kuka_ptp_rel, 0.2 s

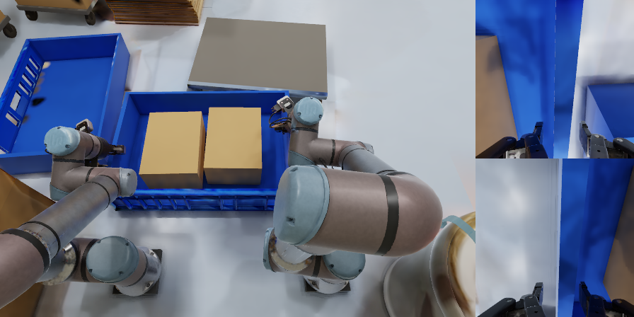R joints 81 -94 139 -161 -87 -7, 470 -227 127, 43 -1 -90, 1 100 0, 48. L joints 86 -105 148 -159 -89 -2, 392 418 127, 44 -1 -90, 2 100 0, 48. Camera -150 -43 1012, 49 1 -87, -1 -100 -2

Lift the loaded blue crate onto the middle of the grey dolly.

R: PTP_REL {A1 0.00, A2 0.57, A3 0.27, A4 -0.85, A5 0.00, A6 0.00}
R: GRIP(48.2)
L: PTP_REL {A1 -0.08, A2 0.67, A3 0.37, A4 -1.04, A5 0.03, A6 -0.07}
L: GRIP(47.8)
